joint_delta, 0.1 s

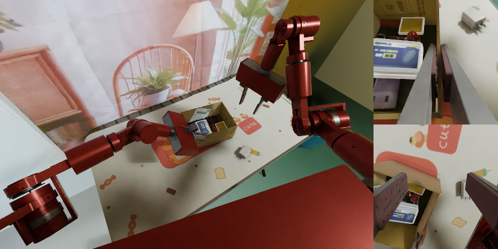R joints 155 -75 -92 -71 13 133 61, 516 -400 178, 4 1 -100, -91 -42 -4, 62. L joints -134 -115 165 -43 -64 33 39, 483 -205 93, 8 -79 -61, -100 -5 -6, 4. Torso joints 512. Base. Head -17 52. Camera 111 -17 692, 59 -18 -79, -29 -96 0

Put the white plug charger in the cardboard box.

R458539438430605487570499 L499502500501502498498496 B500500500 E500500
